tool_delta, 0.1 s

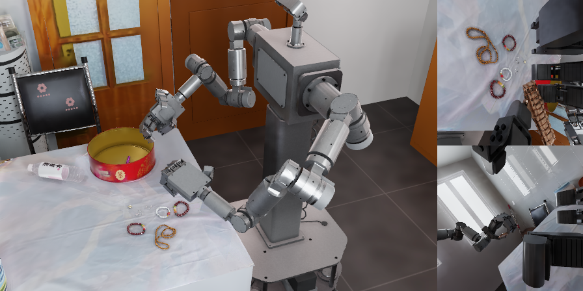R -221 1005 1639, 8 -31 -95, 31 -90 32, 95, tips -59 -42 149, -88 -149 147, -65 -170 144, -5 -90 64. L -123 1086 1351, -2 87 49, -96 -16 24, 20, tips -57 92 119, -59 120 117, -30 130 118, -11 105 32. Base. Camera 1271, 0 56 83, 100 0 0

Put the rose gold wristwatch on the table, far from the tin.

R481505474505501496505t500500500i500501500m500500500r500500500 L544474509506516503498t500500500i500500500m500500500r500500500
